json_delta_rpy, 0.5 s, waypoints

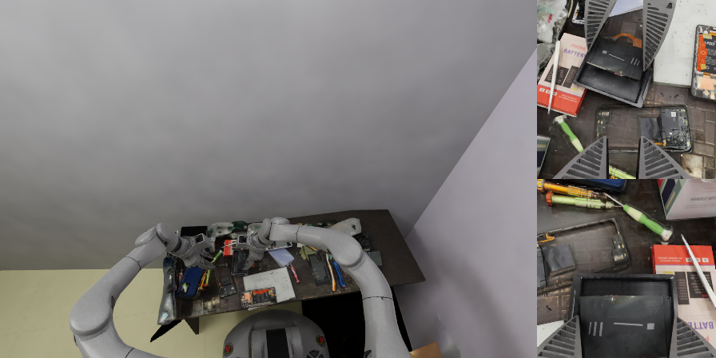R 569 126 63, 12 37 -92, 99 -7 10, 84. L 522 271 134, 10 -41 -91, -97 -26 0, 29. Camera -53 56 1289, 67 -5 -74, -7 -100 0

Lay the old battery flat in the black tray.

{"right": {"position": {"x": 1.2, "y": 6.8, "z": -1.6}, "rotation": {"roll": 0.1, "pitch": 0.0, "yaw": -1.3}, "grip": 0.65}, "left": {"position": {"x": 2.0, "y": -0.2, "z": 2.8}, "rotation": {"roll": 0.0, "pitch": -0.4, "yaw": -0.1}, "grip": 0.25}}
